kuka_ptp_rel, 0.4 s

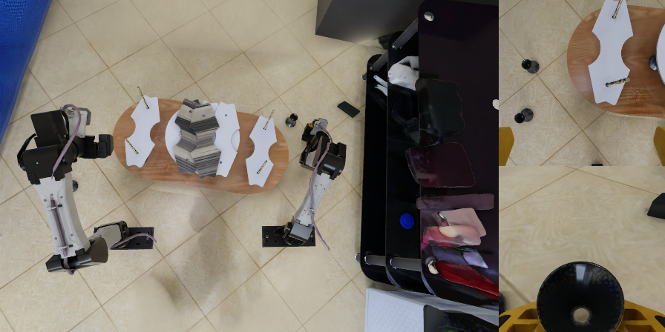R joints -20 152 63 63 -4 -3, 505 -480 55, 87 -24 -43, -26 -96 0, 24. L joints 12 76 97 -83 7 12, 275 350 471, 49 -2 -87, -3 -100 0, 94. Camera -14 -4 1370, 24 -12 -96, -1 -99 12

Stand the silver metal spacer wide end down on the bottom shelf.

R: PTP_REL {A1 -1.45, A2 -5.05, A3 4.91, A4 -10.73, A5 18.24, A6 7.37}
R: GRIP(0.0)
